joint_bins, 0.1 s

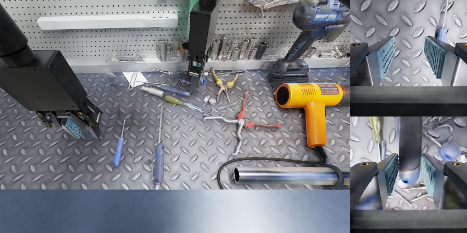R joints 24 103 -30 106 107 -24, 496 -63 73, 0 0 -100, 93 -37 0, 28. L joints -38 48 -103 56 -108 113, 310 215 76, 0 0 -100, 2 -100 0, 38. Torso joints 108. Base. Head 0 55. Camera 112 0 422, 57 1 -82, 0 -100 -1

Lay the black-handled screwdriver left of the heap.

130 126 123 130 127 139 0 128 128 128 128 128 128 120 128 128 128 128 128 128
